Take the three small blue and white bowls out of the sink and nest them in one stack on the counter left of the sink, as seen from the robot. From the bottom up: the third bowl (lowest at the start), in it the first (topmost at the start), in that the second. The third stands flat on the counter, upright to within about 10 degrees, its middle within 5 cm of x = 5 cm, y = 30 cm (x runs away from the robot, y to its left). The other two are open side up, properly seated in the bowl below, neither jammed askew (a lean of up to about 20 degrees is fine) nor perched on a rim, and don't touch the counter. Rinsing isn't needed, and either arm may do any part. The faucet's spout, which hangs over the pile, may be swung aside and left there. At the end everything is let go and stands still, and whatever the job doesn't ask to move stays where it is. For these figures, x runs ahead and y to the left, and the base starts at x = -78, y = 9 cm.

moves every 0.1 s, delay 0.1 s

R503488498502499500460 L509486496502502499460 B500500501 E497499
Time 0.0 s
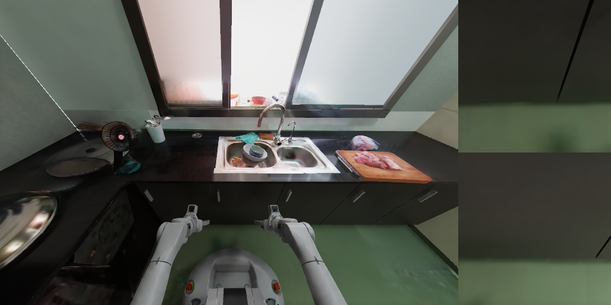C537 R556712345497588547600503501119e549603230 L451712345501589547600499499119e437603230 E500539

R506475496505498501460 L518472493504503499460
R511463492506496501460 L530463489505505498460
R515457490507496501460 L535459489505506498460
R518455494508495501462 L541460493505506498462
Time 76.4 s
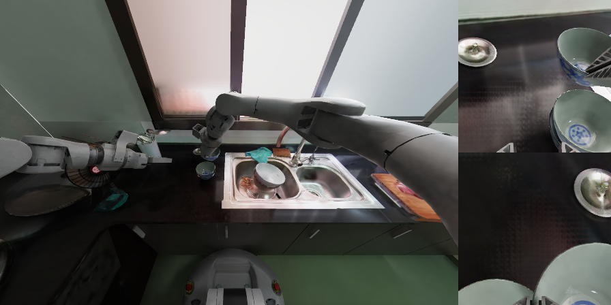C539 R464622390468585542555481581004e558545318 L427605364545563563588479458027e379550230 E500539

R494494491
R493496489
R494499488
R494501487
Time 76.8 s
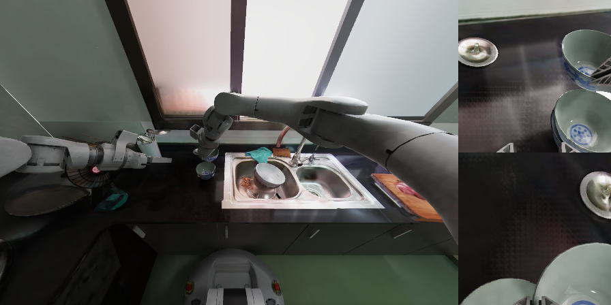C539 R463621386469585543555479581004e559545318 L427605365545563564589479459027e378549230 E500539

R494502487
R494502488e502498501
R493503489e502498501
R495502492
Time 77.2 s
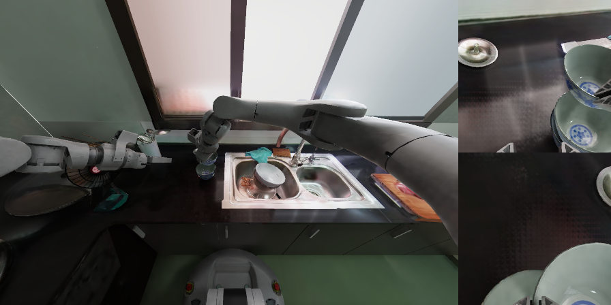C539 R461623381468585542555480581004e560546318 L427605365545563564589479459027e378548230 E500539

R495502491
R495505489
R496504493
R497505494
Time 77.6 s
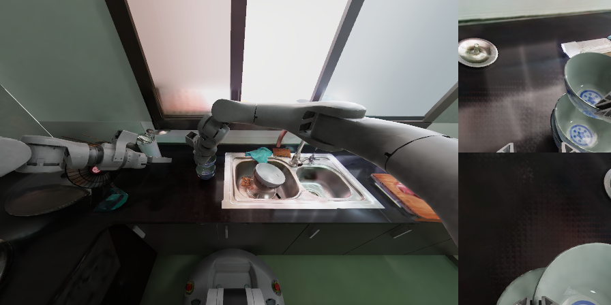C539 R460624378468585543555480581004e560547317 L427605365545563564589479459027e378548230 E500539

R496505493
R496506492
R497506494
R497506494
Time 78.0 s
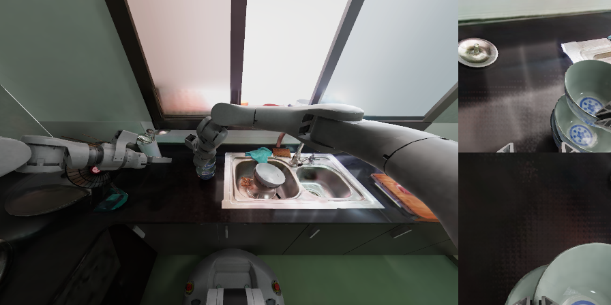C539 R459626375468585543555480581004e560549317 L427605365545563564589479459027e378548230 E500539

R497506495
R497505495
R498505496
R497505497
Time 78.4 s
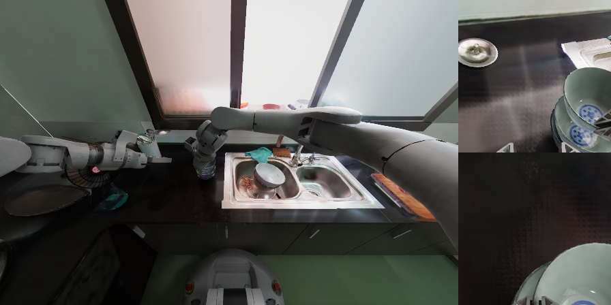C539 R459628374468585543555480581004e560550317 L427605365545563564589479459027e378548230 E500539

R498504498
R498503499
R498503500
R498503500
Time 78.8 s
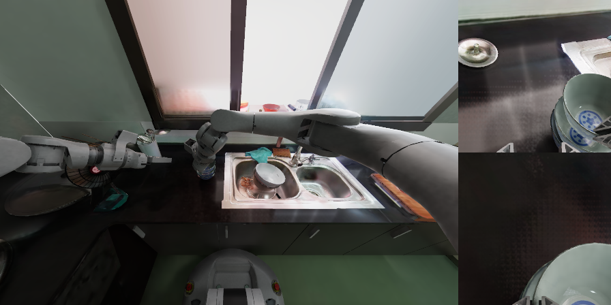C539 R458630373468585542555480581004e560551316 L427605365545563564589479459027e378548230 E500539

R498502500
R498502501
R498502501
R498502500e500496501
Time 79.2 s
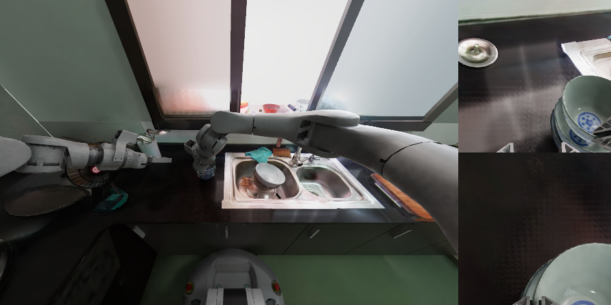C539 R458631373468585542555480581004e560551316 L427605365545563564589479459027e378548230 E500539

R498502501e500496501
R497498501
R498499501
R498501501
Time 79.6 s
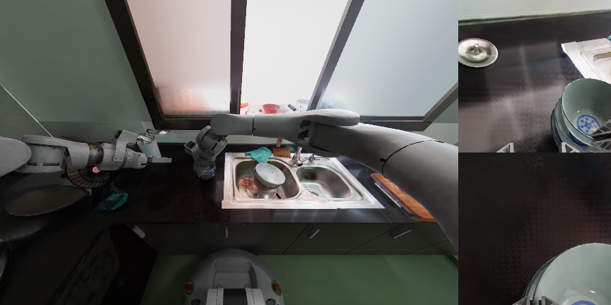C539 R458632373468585542555480581004e561551316 L427605365545563564589479459027e378548230 E500539

R498501501 Le499495500
R498501501 Le499495500
R499502501 L500502499
R499502501
hold
